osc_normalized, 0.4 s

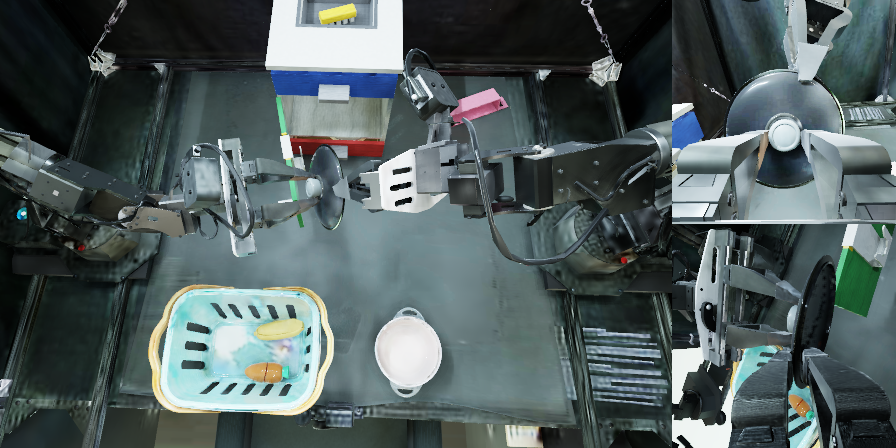R -35 4 328, 25 77 -58, 43 -63 -65, 5. L -19 51 291, 21 -98 -6, -97 -19 -17, 24. Camera -244 3 777, 34 2 -94, 3 -100 -1

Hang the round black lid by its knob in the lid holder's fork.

[0.000, 0.000, 0.000, 0.004, 0.000, 0.003, 1.00, -0.001, -0.005, 0.001, 0.000, 0.000, 0.000, -0.33]
